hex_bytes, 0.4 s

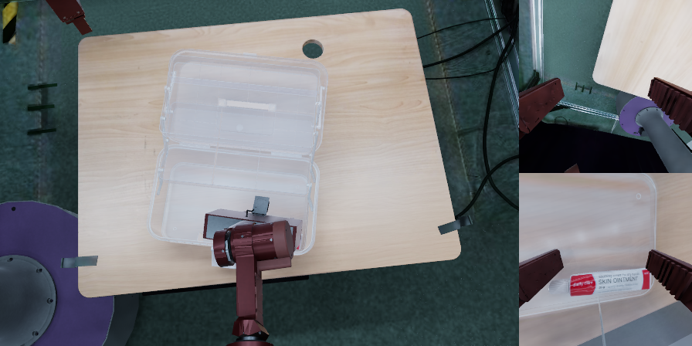R 16 913 136, 22 94 27, 97 -18 -16, 92. L -372 799 551, 1 100 0, 42 -1 -91, 92. Camera 946, 0 97 25, 100 0 0

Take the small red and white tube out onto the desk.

70A7FB7E180F537808000800800800800800800000
